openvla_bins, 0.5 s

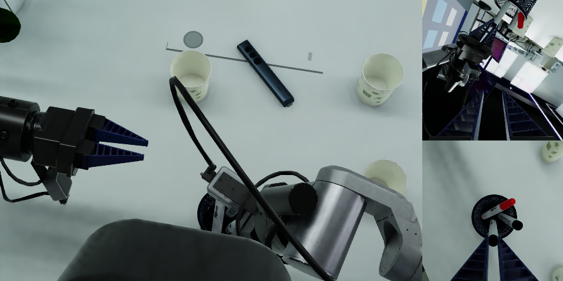R 51 125 1023, -36 9 93, 56 -78 29, 15. L -104 14 955, 98 21 2, 11 -60 80, 32. Camera 1140, 0 -35 -94

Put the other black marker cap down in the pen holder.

128 129 133 127 126 127 69 128 128 128 128 128 128 78
